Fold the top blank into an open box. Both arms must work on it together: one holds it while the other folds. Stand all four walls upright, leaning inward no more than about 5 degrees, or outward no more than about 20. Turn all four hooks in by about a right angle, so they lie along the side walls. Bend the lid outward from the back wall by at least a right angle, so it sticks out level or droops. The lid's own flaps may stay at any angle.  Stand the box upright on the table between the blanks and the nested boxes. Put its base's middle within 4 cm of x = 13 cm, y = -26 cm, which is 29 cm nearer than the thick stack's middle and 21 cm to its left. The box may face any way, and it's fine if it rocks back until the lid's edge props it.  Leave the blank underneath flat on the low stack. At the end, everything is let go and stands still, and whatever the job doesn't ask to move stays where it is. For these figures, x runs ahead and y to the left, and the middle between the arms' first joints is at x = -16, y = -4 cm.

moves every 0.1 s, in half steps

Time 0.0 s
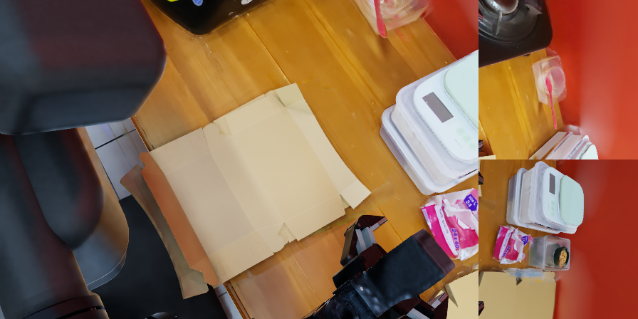C571 R558678282567557547558501418107e465674217 L494680404580558516519501402107e391671352

R471512499497488496494 L500508473501510503492
R444522496495476493494 L501516449502520505492
R449528490492480498495 L500514460502516505493
R445534490489480499492e473436408 L499516457502518505487
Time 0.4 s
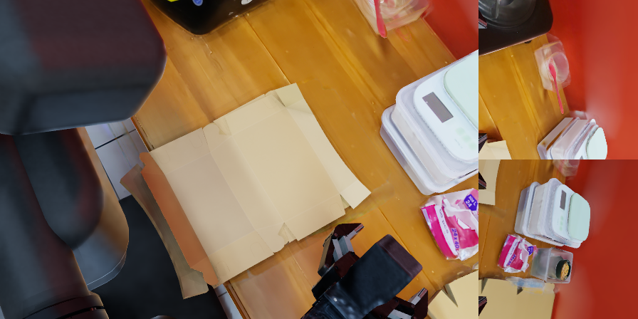C571 R551680282563555554567496426100e458666203 L494682397580560509509502400097e387668353

R438528493492474494493e474416393 L500518442504524506489
R437536491490476497494 L498520445503522508492
R434542489490476497491 L497520445503522508488e469474525
R428536491491472495493 L498520436503526508490
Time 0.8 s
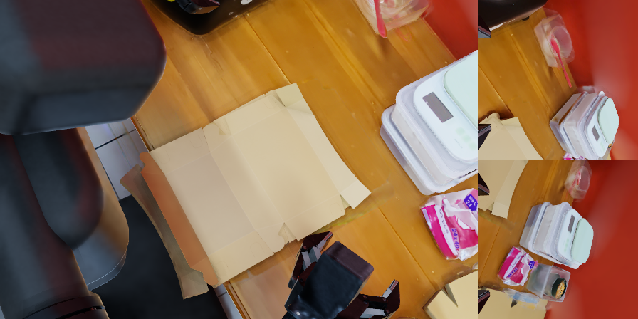C571 R540684281557553563578488439091e454651186 L494685386577563498493505400083e381664356

R432540488489476499495 L498520445501522507492
R434538489490476497491 L499520444501522507488
R429536493491472495492 L499520439504526506489
R435536492492476498494 L498518445502524505492
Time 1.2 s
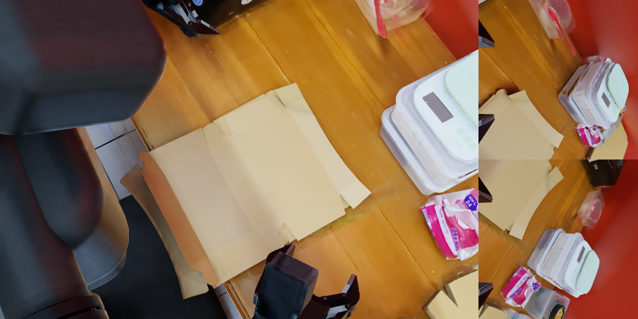C571 R528689280548554569587481454081e453637177 L495689375574566487477506403069e378660362

R435534492492476498492 L498520443501522507488
R430534492491472495493 L498522436503526508489
R437532491493476496495 L500516446504522506492
R436532490493476496492 L502516447504522506488
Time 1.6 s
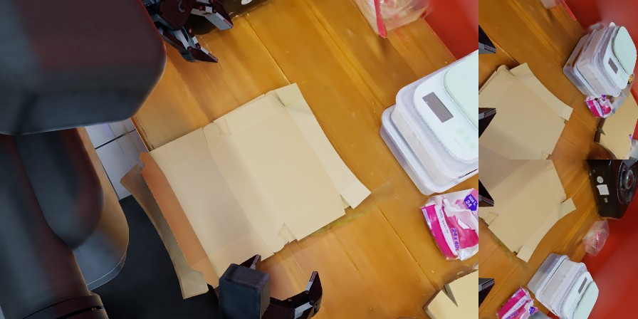C571 R517694279538555574592475471074e456628171 L494693364567570477462506408056e379657368

R430532492492474494492 L502518438504526506489
R439530492491478495494 L500514446502522505492
R439530492493476496491e534476486 L499516448504522506488
R434530493492472494493 L500522442504526506489
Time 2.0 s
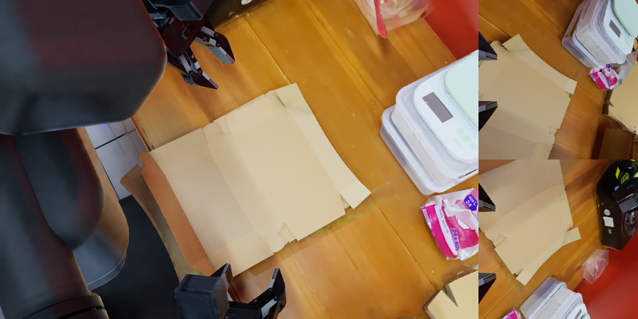C571 R505699278528557577594469489063e461622169 L494696352559574467447505415042e383656376

R441528493491476495495 L502518447502522505492
R440528494493476496492 L503522450504522506487
R435532496494472495492 L502526443504526506489
R444530496494478495494 L502522452502522505493
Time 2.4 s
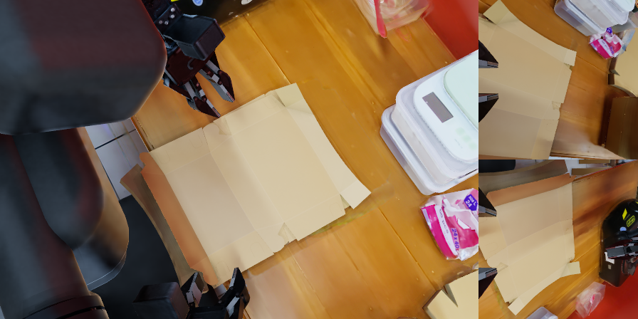C571 R494704278518560578594465505055e467621167 L494700342551576460435504424028e389657382

R446530500494478495491 L500530455504522506488
R442538504493472492493 L501540453504526506489
R451534504494476495495 L500534460504522506492
R469536513496480496492 L502538479504520504490
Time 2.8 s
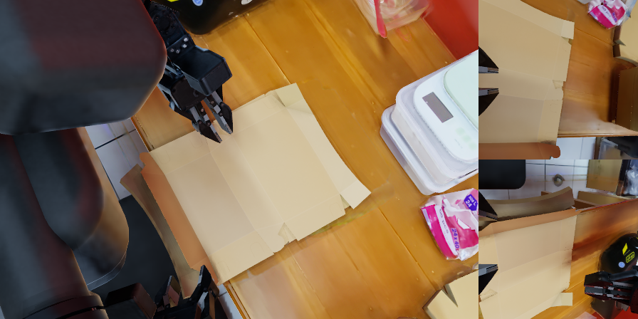C571 R482711278506563577589462524046e470624168 L494707333541579454423502436015e398658386

R479540519495480493492 L501542489503520504492
R487538521496482494494 L499544497504516506495
R491528518498486495500 L498536499503512504500
R496516512499492497500 L501518498502508501500
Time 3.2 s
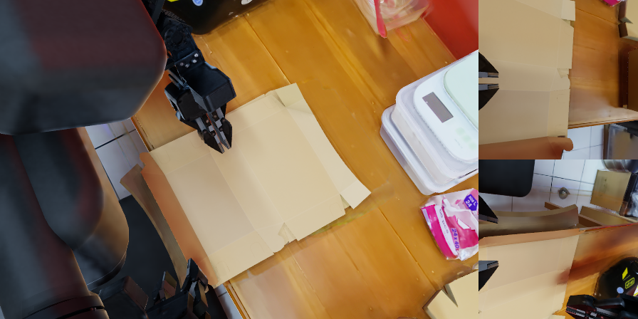C571 R479717281500565576584459535040e471631170 L494714331534580451417501444007e402658388

R499514511499494497495 L498516504501506503493
R501516512499492497495 L499516502501506503493
R501516512499492497500 L498518504503506504500
R502512510499494497500 L499514502
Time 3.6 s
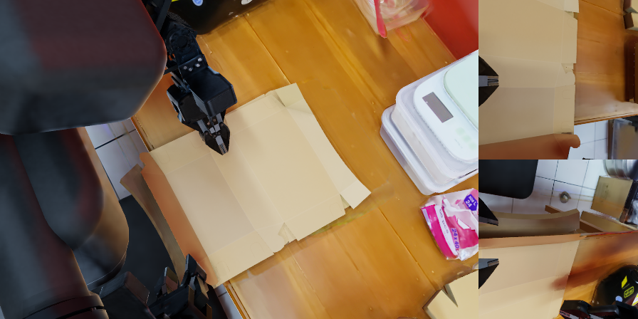C571 R479720283497566575581458540036e471635172 L494717331530581450415500448000e403658389

R501510507 L501510503502504501500
R501510507498496499500 L501510503
R501510507 L501510503500504500500
R501510507499496497500 L499512502
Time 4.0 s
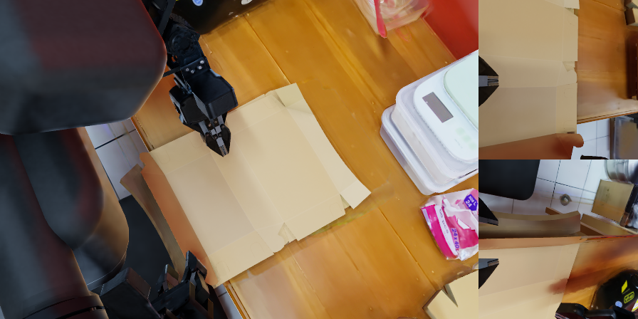C571 R479722285495566575580458542036e471637173 L494719331529581450413500450000e404658389

R500508504 L499510502501504503500
R501504503 L499506502
hold
hold
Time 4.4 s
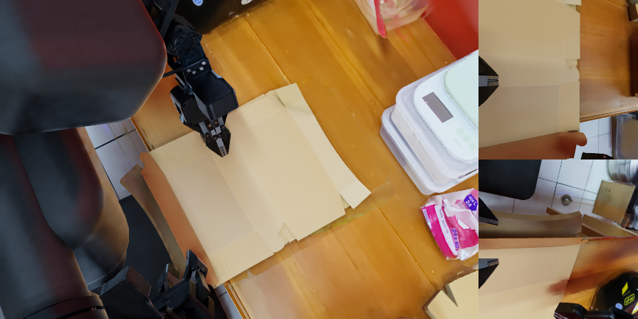C571 R479723285495567574579458543036e470639174 L494720331527582449413499451000e405658389

hold
R500518518 L503514504
R500532536 L504526504
R503536547 L504534504
R505534547 L504534504
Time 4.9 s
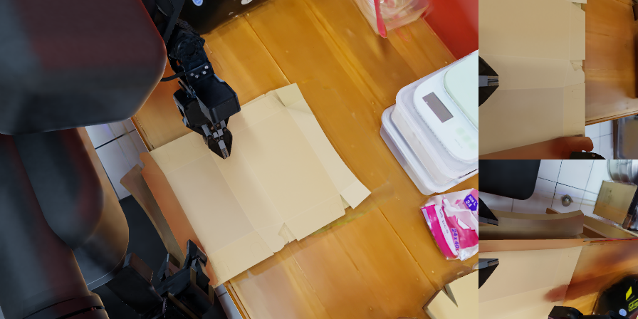C571 R479729291494567574579458544036e467646179 L495725332527582449412499452000e405659389

R504528540 L503534504
R505522534 L503534504
R508508520500500500479 L502532501
R512498513500500500479 L500528500
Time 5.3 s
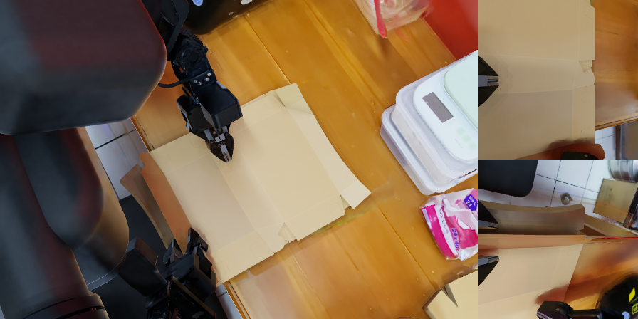C571 R479732296494567574579458544029e466652183 L495731333527582449413499452000e405660387

R512494506501500498471 L498520499
R512492506501500498481 L498516499
R507496504500500500491 L498514499
L498512499
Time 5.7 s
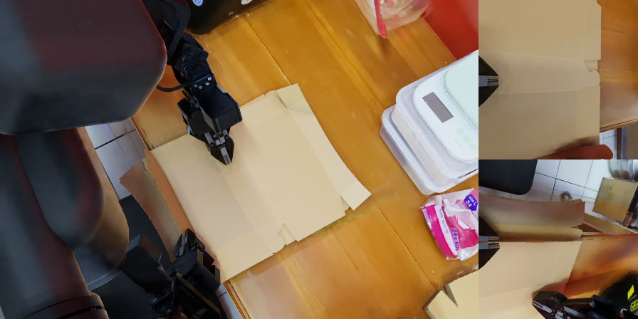C571 R481731298494567574579458544002e467652184 L495734333527582449413499452000e406661386

R504484500496500504500 L500508500
R506468501493500510500
R512454506495502511499
R514452507495502511499
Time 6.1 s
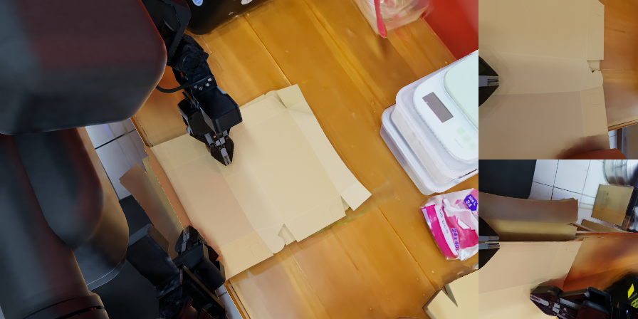C571 R482726298489570571582466546002e467652183 L495735333527582449413499452000e406661386

R514462507495500509499
R512472508496500507499
R512474508496500507499 L494482512494498504500
R512470511496500507499 L489464526489496508500
